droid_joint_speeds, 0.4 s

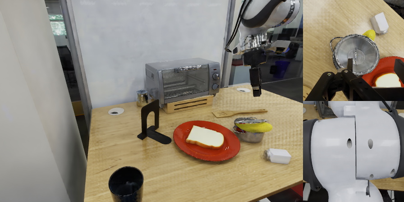R joints -24 5 3 -119 3 103 -33, 433 -152 191, -33 17 -93, -14 96 23, 70. Camera 306 533 433, 66 -63 -41, -70 -72 -3

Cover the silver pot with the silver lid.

[0.00, 0.00, 0.00, 0.00, 0.00, 0.00, 0.00, 0.20]
